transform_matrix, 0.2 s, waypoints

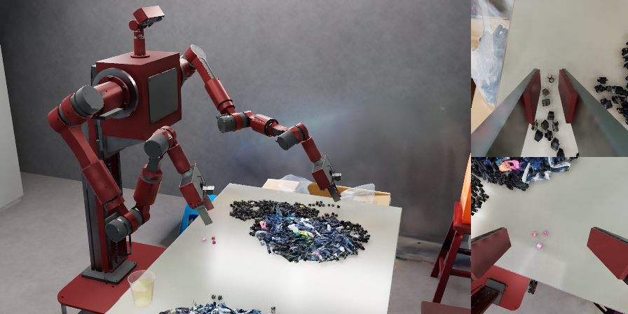R 399 -319 118, 39 15 -91, 34 -94 -1, 92. L 743 111 45, 50 4 -86, 9 -100 1, 20. Camera 983 -1680 849, -32 88 -34, 94 34 0
right matrix: 0.855 0.337 0.394 0.399 0.303 -0.941 0.148 -0.319 0.421 -0.007 -0.907 0.118; gripper: 0.092
left matrix: 0.858 0.094 0.505 0.743 0.085 -0.996 0.040 0.111 0.506 0.009 -0.862 0.045; gripper: 0.020

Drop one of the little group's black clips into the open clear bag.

right gripper: 0.091
left matrix: 0.859 0.088 0.504 0.745 0.078 -0.996 0.041 0.111 0.505 0.004 -0.863 0.034; gripper: 0.019
